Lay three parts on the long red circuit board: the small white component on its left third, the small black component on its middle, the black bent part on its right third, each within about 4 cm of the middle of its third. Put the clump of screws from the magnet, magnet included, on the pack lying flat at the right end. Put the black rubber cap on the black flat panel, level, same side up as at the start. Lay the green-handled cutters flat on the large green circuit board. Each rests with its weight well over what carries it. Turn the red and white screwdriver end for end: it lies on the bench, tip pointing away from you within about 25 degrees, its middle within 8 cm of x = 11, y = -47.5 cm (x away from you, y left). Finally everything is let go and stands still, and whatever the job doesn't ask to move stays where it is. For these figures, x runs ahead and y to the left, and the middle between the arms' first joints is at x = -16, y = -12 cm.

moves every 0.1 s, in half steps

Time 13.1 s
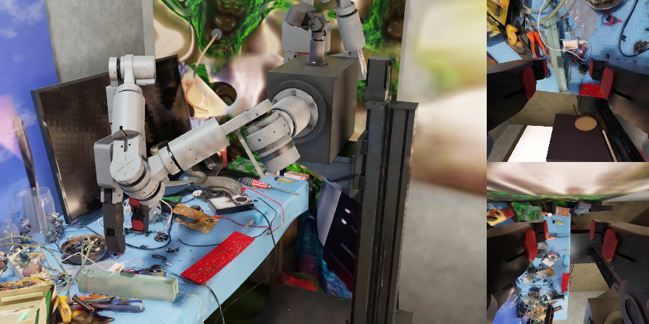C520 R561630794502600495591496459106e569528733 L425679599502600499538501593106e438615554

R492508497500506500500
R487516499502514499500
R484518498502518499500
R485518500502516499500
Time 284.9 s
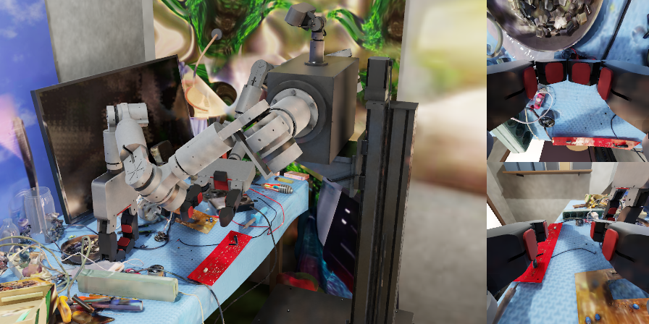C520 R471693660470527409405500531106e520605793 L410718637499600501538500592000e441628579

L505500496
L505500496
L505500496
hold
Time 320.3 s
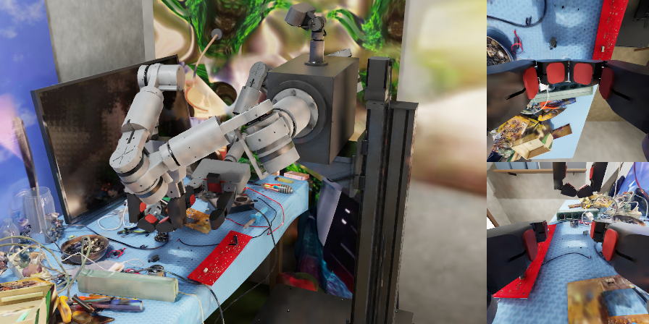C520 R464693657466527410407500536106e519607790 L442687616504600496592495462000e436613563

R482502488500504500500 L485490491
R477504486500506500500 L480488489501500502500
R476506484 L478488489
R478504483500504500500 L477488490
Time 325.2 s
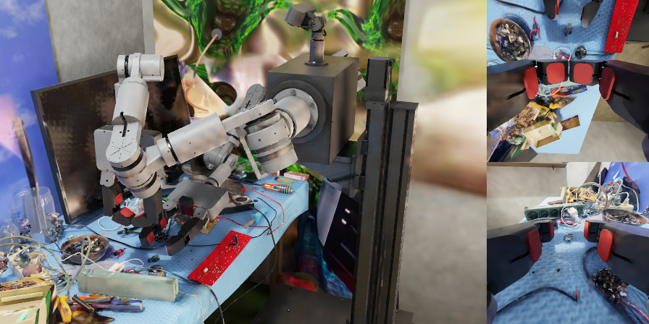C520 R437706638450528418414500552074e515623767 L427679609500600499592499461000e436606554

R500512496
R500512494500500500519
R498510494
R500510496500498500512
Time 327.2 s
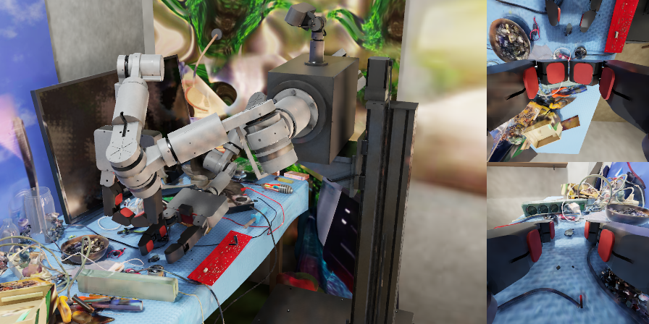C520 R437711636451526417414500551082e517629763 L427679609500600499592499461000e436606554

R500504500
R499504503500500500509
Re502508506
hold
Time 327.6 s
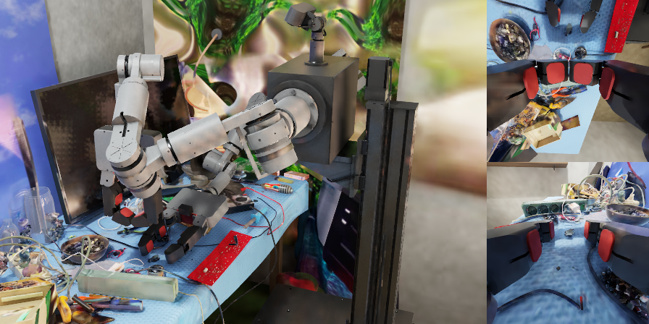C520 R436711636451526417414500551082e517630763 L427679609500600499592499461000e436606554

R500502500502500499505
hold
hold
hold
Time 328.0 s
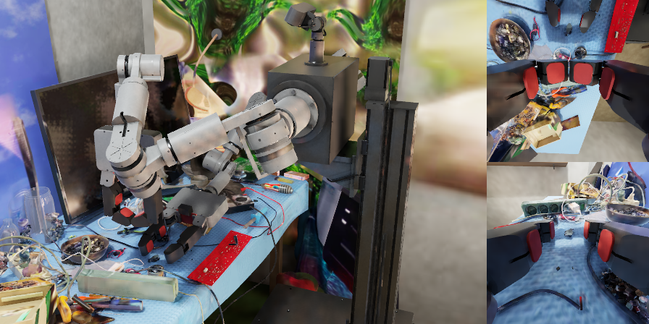C520 R436711636451527417414500551080e517629763 L427679609500600499592499461000e436606554

hold
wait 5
R500504500500500500460
R499504498500500500460
R500510500502500499474e502506499
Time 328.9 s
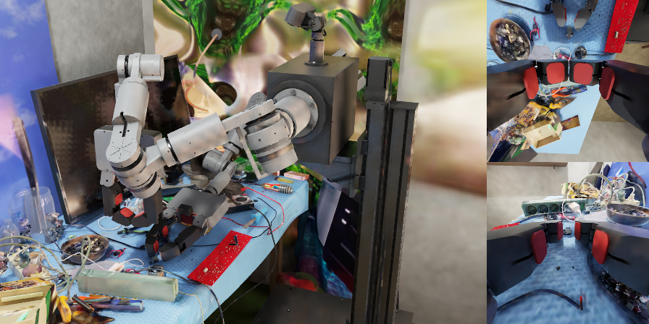C520 R436711636451527417414500551037e517629763 L427679609500600499592499461000e436606554

R500504500500500500470
R501504502
R502506499
R500504500
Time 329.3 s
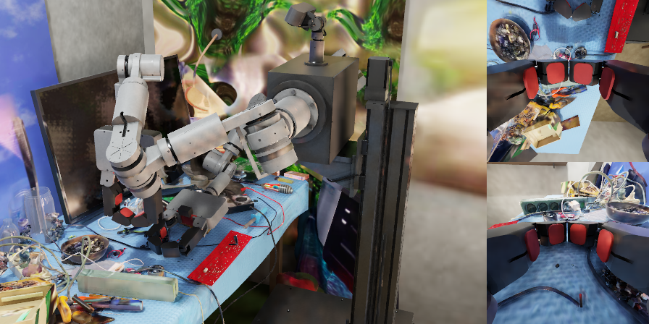C520 R436712636451527417414500551001e518630763 L427679609500600499592499461000e436606554

hold
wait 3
R500498500
R500492500
R500486500
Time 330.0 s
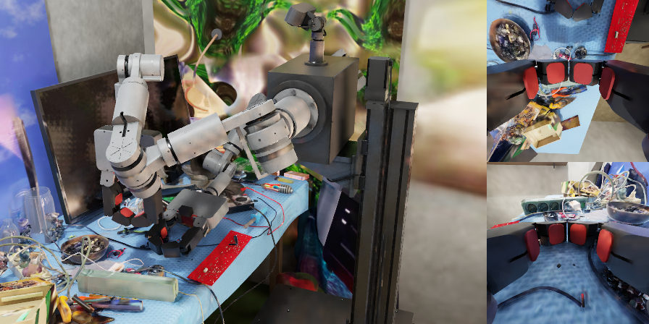C520 R437712636452527417414500550001e518630764 L427679609500600499592499461000e436606554

R500478500
R498474501
R498480501
R498480501
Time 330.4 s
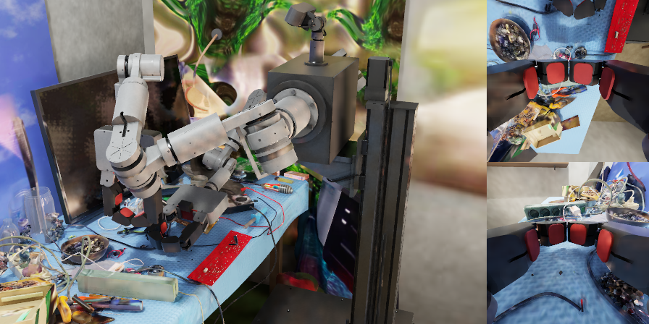C520 R437707636452527417414500550001e517627766 L427679609500600499592499461000e436606554

R501474502
R500478500
R498492501
hold
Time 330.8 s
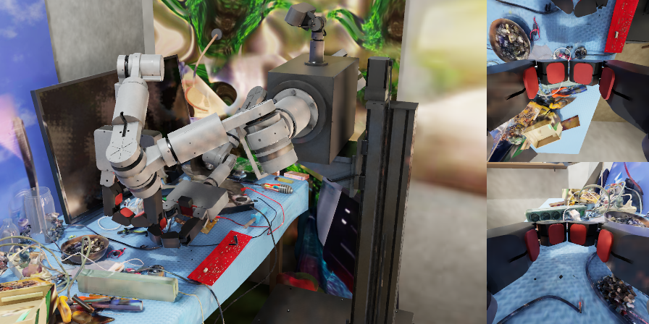C520 R437704636451527417414500551001e516625768 L427679609500600499592499461000e436606554

hold
hold
R506496510500500500540
R514494518500500500540
R516494524500500500540
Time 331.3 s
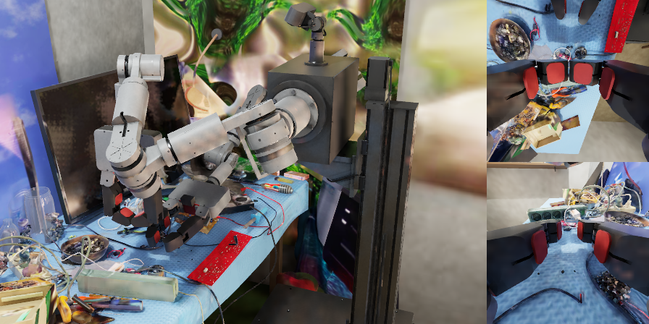C520 R439703638452527417414500550042e517624772 L427679609500600499592499461000e436606554

R516494524500498500540
R516494524500498500540
R516494524500500500534
R517496521500500500540
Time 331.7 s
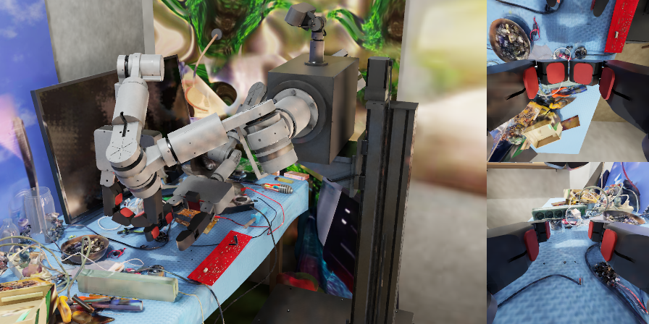C520 R443702643452527416413500549104e517623777 L427679609500600499592499461000e436606554

R515496522500498500509
R514494523
R515492522500500500506
R518494523
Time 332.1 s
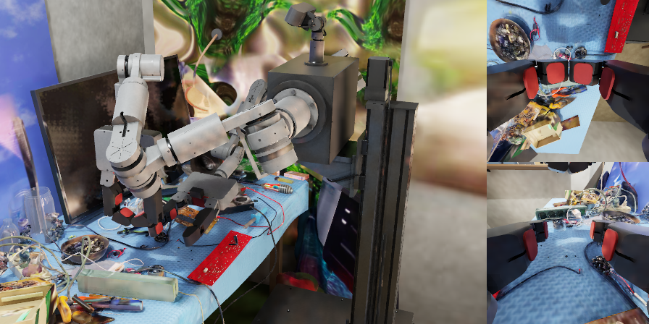C520 R446701646453527416413500549106e518621782 L427679609500600499592499461000e436606554

R516494524500498500500
R515494522
R517494521
R518494523
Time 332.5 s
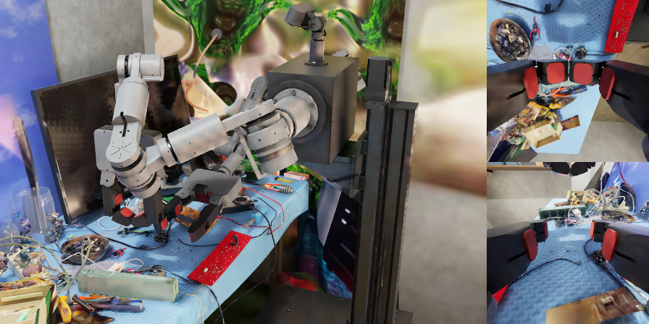C520 R449700651454527416412500548106e520620787 L427679609500600499592499461000e436606554

R515494522
R515494522500498500500e502482516 L503508501
R515494522e502480514 L504516505500496500500
R515492522 L504520505
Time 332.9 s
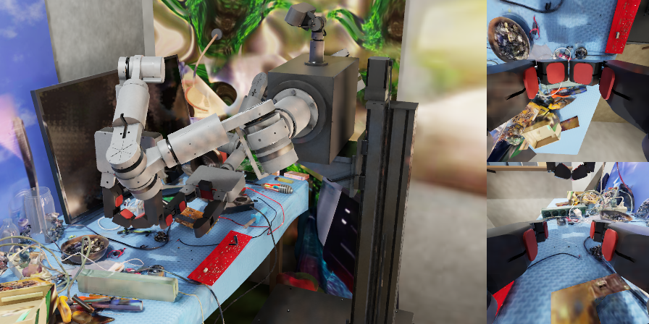C520 R453699656454527415412500547106e521617791 L427681609500600499593500463000e436607554

R518494523 L504520505500496500500
R516494524 L504520505500494500500
R515494520501498502500 L502520506
R514494518 L502518504500496500500
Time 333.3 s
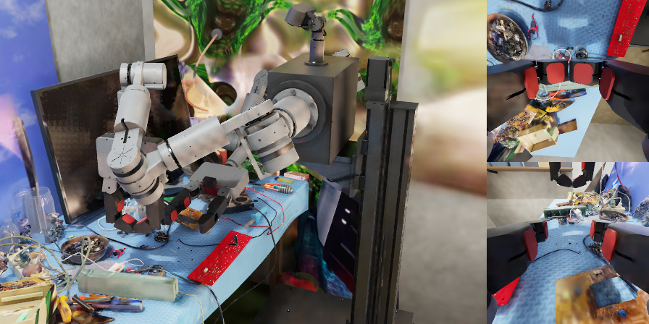C520 R456697661455527415412499547106e523615796 L428685610500600499594500466000e437610554

R514496518 L503516503
R511496515 L503512503500496500500
R504498509 L503514503
L502514504500496500500
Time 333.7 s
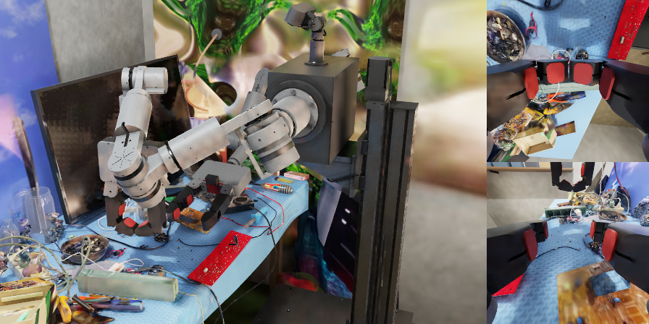C520 R458697663455527415412499547106e524614798 L428688610500600499595500468000e437612554

L502514504
L502512504500496500500
L503512503
L503512503
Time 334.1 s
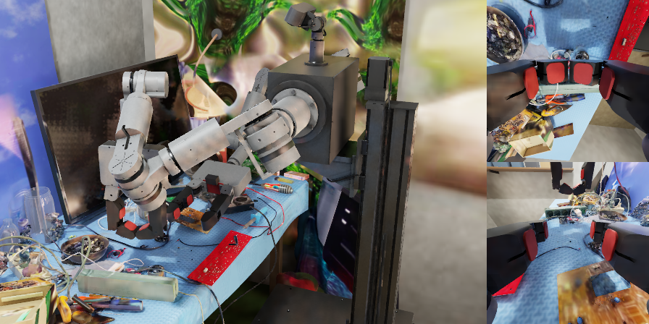C520 R458697663455527415412499547106e524614798 L429691611500600499595500470000e437614554

L503510501500498500500
L501508502
L501506502
L501506502502498499500
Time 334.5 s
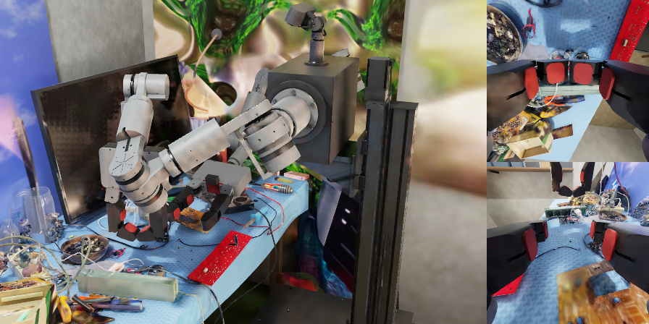C520 R458697663455527415412499547106e524614798 L429692611500600499596500471000e438615554

L501506502
L503506501
L503506501500498500500
L501506502
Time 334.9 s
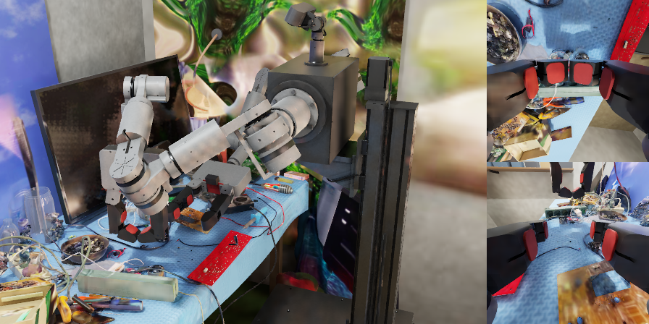C520 R458697663455527415412499547106e524614798 L429693612500600500596500472000e438615553

L501504502
L501504502
L501506502
L501506502500498500500
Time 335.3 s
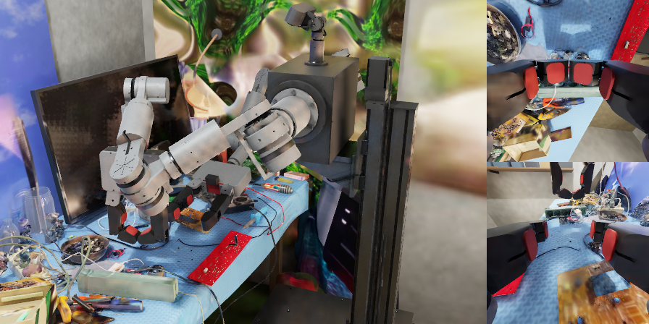C520 R458697663455527415412499547106e524614798 L429694612500600500596500473000e438616553

L501504502
L500504500
L501504502
L503504501500498500500
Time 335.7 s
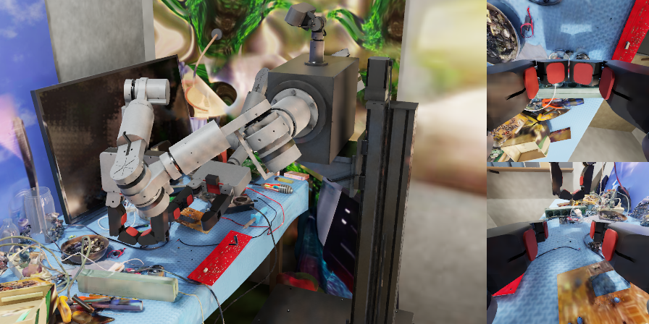C520 R458697663455527415412499547106e524614798 L429695612500600500596500474000e438617553

hold
hold
hold
hold
L502508510
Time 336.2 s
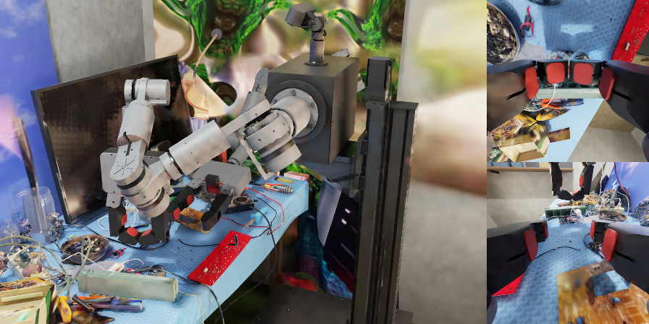C520 R458697663455527415412499547106e524614798 L430696612500600500597500474000e438617554

L505516517
L507518523
L506516521
L506514519
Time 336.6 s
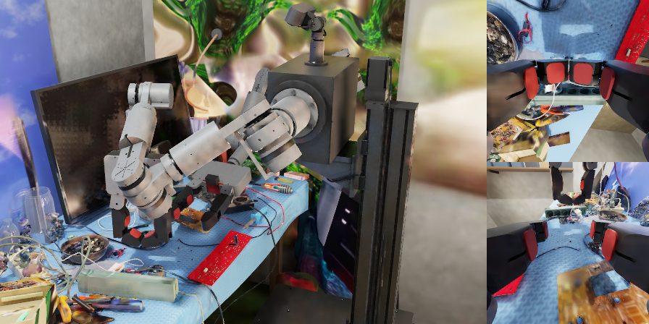C520 R458697663455527415412499547106e524614798 L431699616500600500597500474000e438619556

L506516519
L506518521500502500500
L506518521
L505518522e505526528
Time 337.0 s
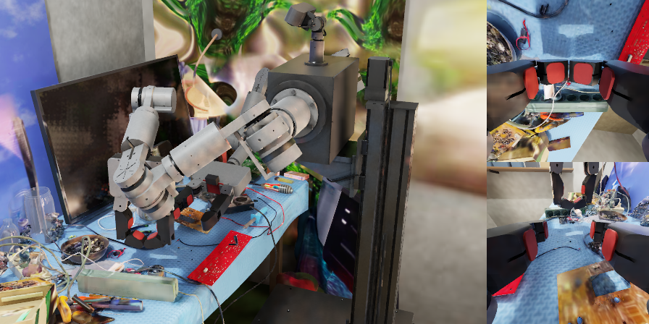C520 R458697663455527415412499547106e524614798 L432703621500600500596500473000e438622560

L505516517e506526526
L505520513
L505524511
L502524510
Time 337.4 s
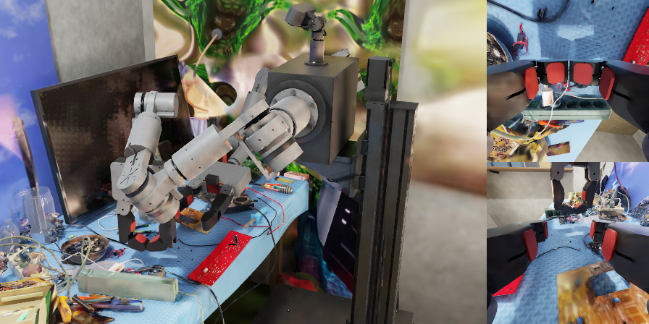C520 R458697663455527415412499547106e524614798 L433706623500600500596500474000e439626563

L501522508
L502514506e510524513
L502514504e512528513
L500518500
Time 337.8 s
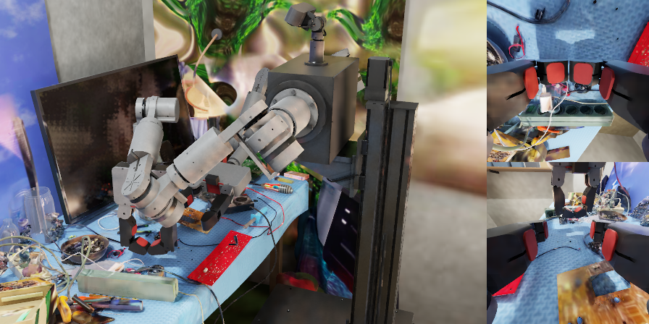C520 R458697663455527415412499547106e524614798 L433710625500600500597500474000e441630565

L500518500
L501514497
L500508500
L500510500
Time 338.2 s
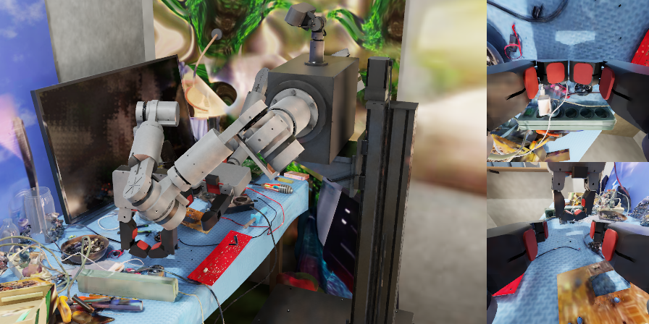C520 R458697663455527415412499547106e524614798 L434713625500600500597500474000e442632565

L500510500e509518507
L500510500e510520509
L500508500
L500508500
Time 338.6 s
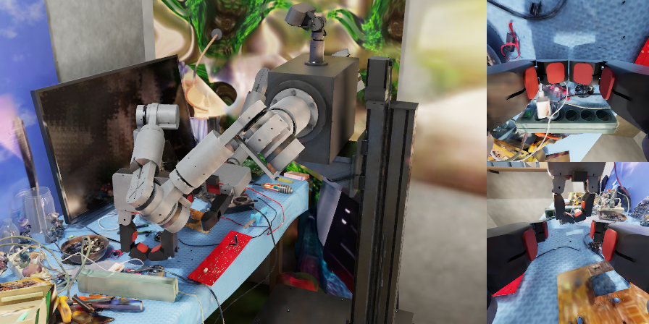C520 R458697663455527415412499547106e524614798 L433715625500600500597500474000e443635565

L500508500
L500508500
L500506500
L500504500
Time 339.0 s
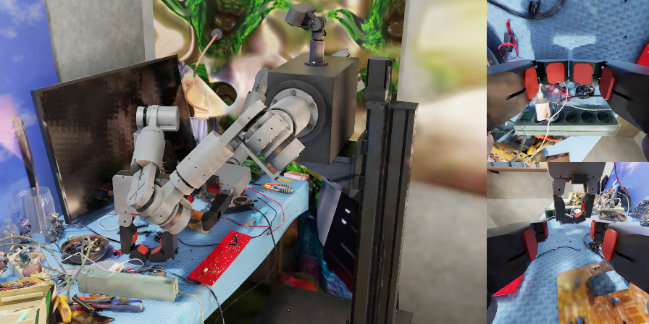C520 R458697663455527415412499547106e524614798 L434716625500600500597500474000e444636565

L499504498
L499506498e507514506
L500506500e507514508
L503506501
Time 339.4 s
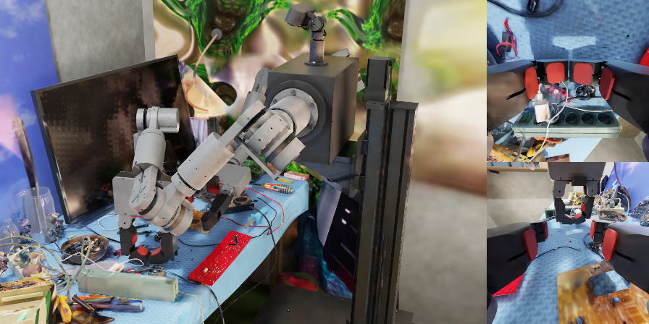C520 R458697663455527415412499547106e524614798 L433717625500600500597500474000e445637565

hold
L500504500
L499504498
L499504498
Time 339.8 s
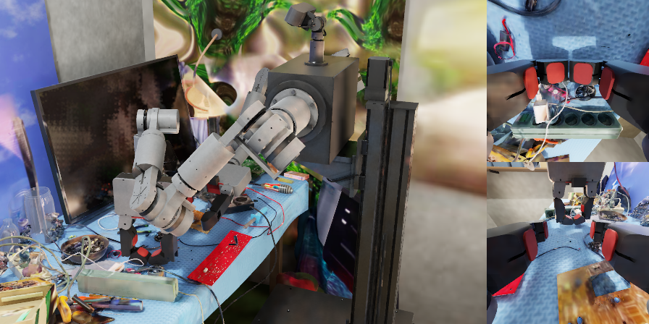C520 R458697663455527415412499547106e524614798 L434718625500600500597500474000e445638565

L500504500
L500506500
L500504500
hold
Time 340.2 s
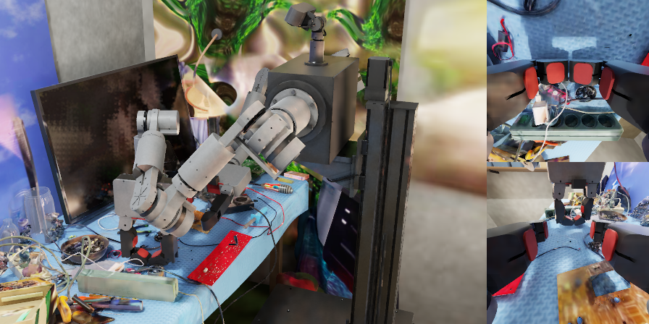C520 R458697663455527415412499547106e524614798 L434719625500600500597500474000e445638565

hold
hold
hold
L500502500
L500504500
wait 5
L500502500
hold
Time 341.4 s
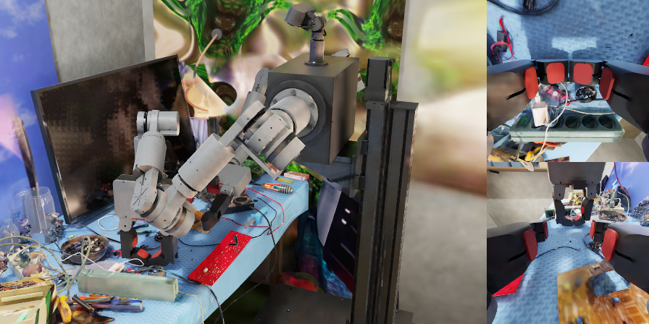C520 R458697663455527415412499547106e524614798 L434720625500600500596500474000e446639565

hold
hold
hold
hold
L500502500
hold
hold
hold
hold
hold
L500502500
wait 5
L500502500
L500504500
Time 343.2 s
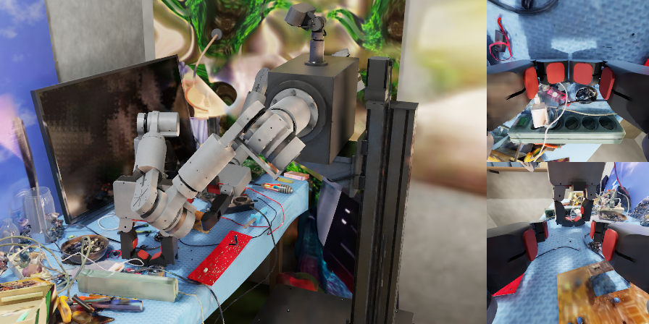C520 R458697663455527415412499547106e524614798 L434720625500600500596500474000e446639565

hold
hold
hold
hold
hold
L500502500
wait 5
L500502500
hold
hold
hold
hold
L500502500
L500504500
hold
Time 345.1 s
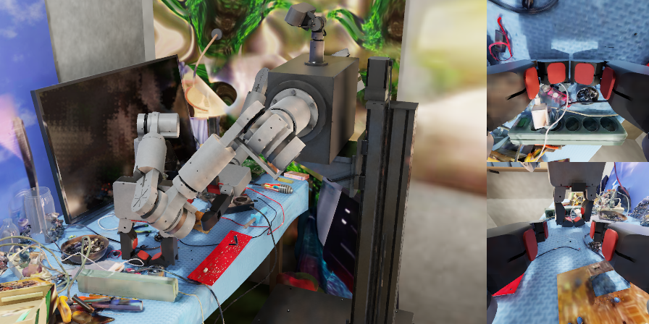C520 R458697663455527415412499547106e524614798 L433721625500600500596500474000e446639565

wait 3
L503502501
L503502503
L504500505
L503500503
L503502503
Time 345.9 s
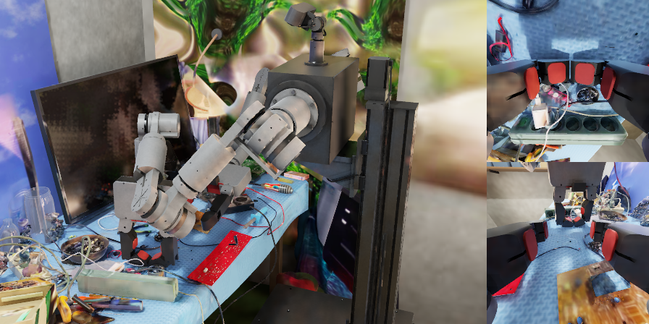C520 R458697663455527415412499547106e524614798 L433721625499600500596501474000e446640565

L502502506
L502502506e505510513
L504502505e507512512
L505502507
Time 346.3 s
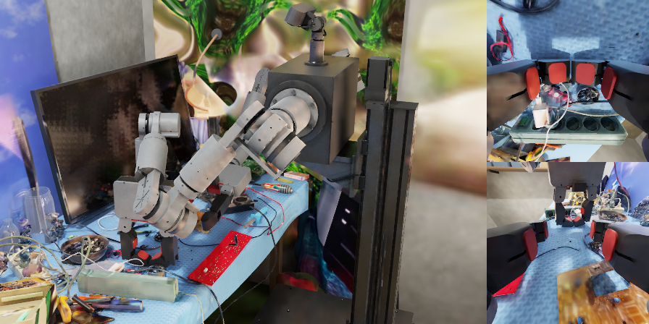C520 R458697663455527415412499547106e524614798 L433721625499600499597501474000e447641567

L502502506
L504502505
L505502507
L506502509
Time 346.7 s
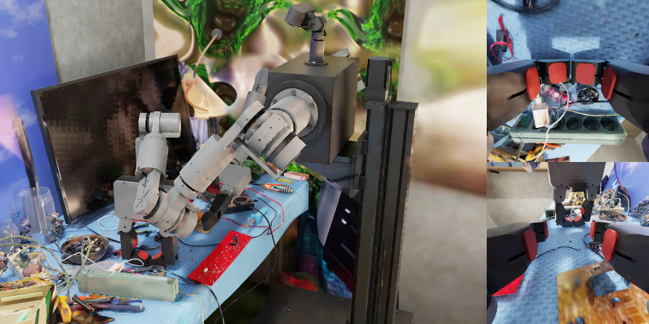C520 R458697663455527415412499547106e524614798 L433721625499600499597501474000e447641567

L506502509
L506504509
L506504509e507510512
L504504509e506510510
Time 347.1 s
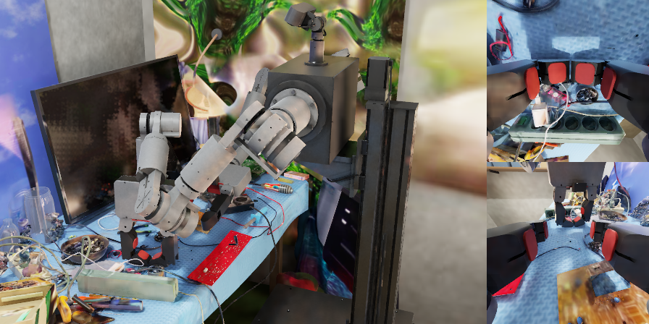C520 R458697663455527415412499547106e524614798 L433721625499600498597501475000e447642568

L504504509
L506504509
L505504507
L503504507
L504504509
L505504507
L505504507
L503502507
L503504507
L505504507
L506504509
L503502507
L503502507
L505502507
L503500507
L503500507
L505500507
L504500505
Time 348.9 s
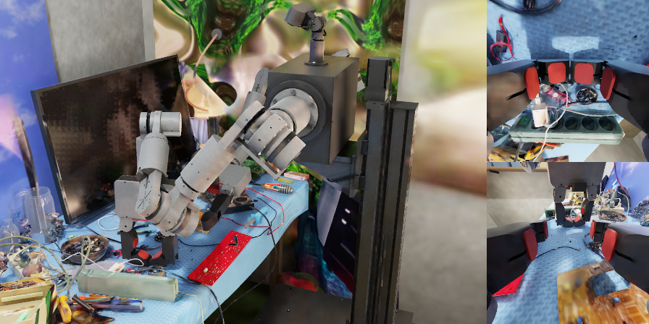C520 R458697663455527415412499547106e524614798 L433721625499600499597501475000e447642569

L500500500500500500500
L500500500500500500500
L504502505
L503500503
L500494500
L501490502
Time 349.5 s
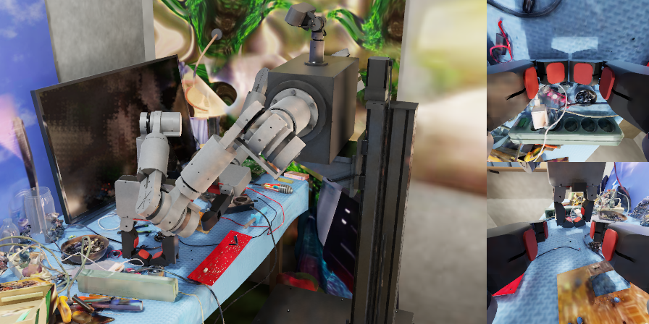C520 R458697663455527415412499547106e524614798 L434721626499600499597500474000e447642569

L503488501
L500488500
L499492498
L498496496
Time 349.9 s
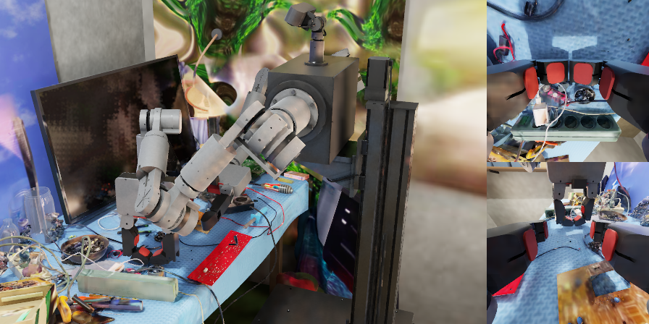C520 R458697663455527415412499547106e524614798 L434719626500600499597500474000e447641569

L498500494
L498500494
L500500494
hold
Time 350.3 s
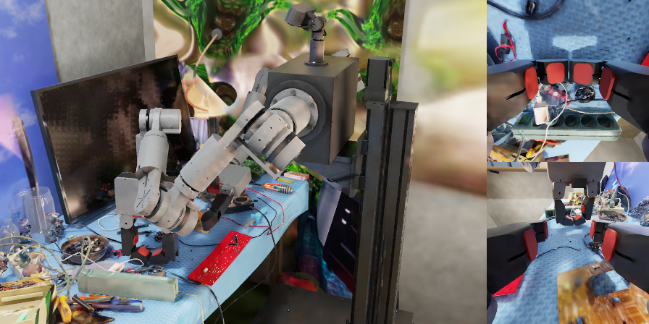C520 R458697663455527415412499547106e524614798 L434718626499600499597500474000e447641569

hold
L498500496
L498500494
L498500494
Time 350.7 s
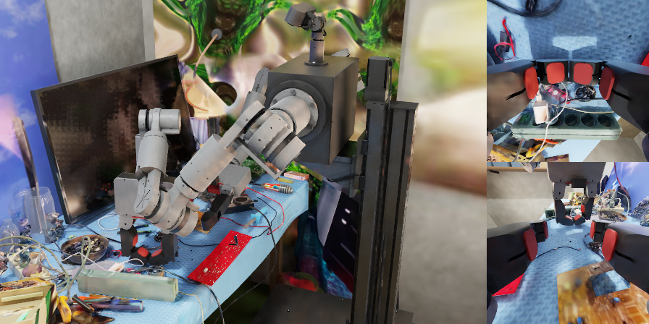C520 R458697663455527415412499547106e524614798 L433718625499600499597500474000e447641568

hold
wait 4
L499500498
L498500496
L500500496
